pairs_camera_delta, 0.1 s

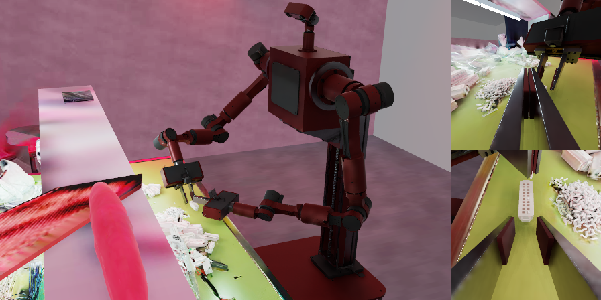R -142 198 1960, 30 91 -27, -88 16 -44, 26. L -112 189 1897, -89 -16 42, 45 -30 84, 1. Camera 878, 0 -94 -34

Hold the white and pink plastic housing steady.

R: position x=+1 y=+2 z=-2 rotation rx=-0.1 ry=-0.2 rz=+0.1 grip=-1 | L: position x=+0 y=+0 z=+0 grip=-1
